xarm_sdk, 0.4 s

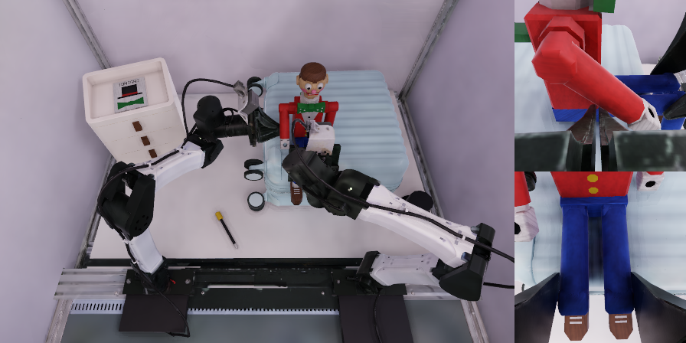R 247 -129 278, 90 0 -44, 0 -100 0, 67. L 337 -62 306, 4 -100 8, -100 -4 3, 0. Camera -198 -24 971, 52 4 -85, 1 -100 -4
right.set_servo_cartesian([247.2, -129.3, 277.8, 179.8, -64.1, 0.1])
right.set_gripper_position(671)
left.set_servo_cartesian([337.2, -61.7, 306.4, 22.5, -85.3, 69.9])
left.set_gripper_position(0)

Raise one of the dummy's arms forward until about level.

right.set_servo_cartesian([247.2, -129.2, 277.8, 179.8, -64.1, 0.1])
right.set_gripper_position(268)
left.set_servo_cartesian([306.6, -64.2, 339.1, 3.6, -80.6, 87.1])
